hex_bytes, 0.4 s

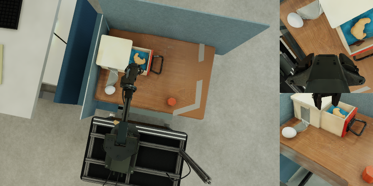R -27 800 125, -1 100 -4, 62 3 78, 55. Camera 959, 0 100 7, 100 0 0

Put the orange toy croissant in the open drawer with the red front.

7E27C67F1800800800000
